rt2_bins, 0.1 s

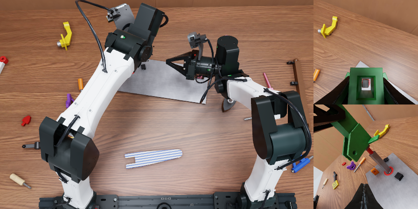R 432 -23 152, 25 95 -18, 71 -30 -64, 0. L 473 113 229, 64 28 -71, 42 -91 1, 32. Camera 27 32 912, 33 -1 -95, -2 -100 0

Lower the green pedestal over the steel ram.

0 128 128 128 128 128 128 255 128 128 125 128 128 128 255
